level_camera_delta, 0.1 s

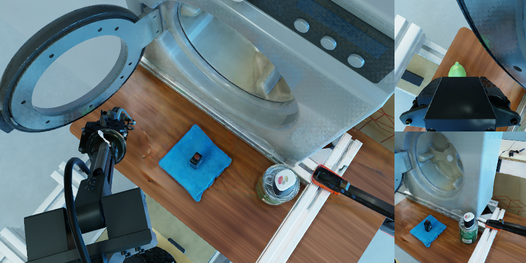R -163 709 186, -23 95 21, 16 -18 97, 49. Camera 770, 0 96 27, 100 0 0

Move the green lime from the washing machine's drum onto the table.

R516471503500503500501
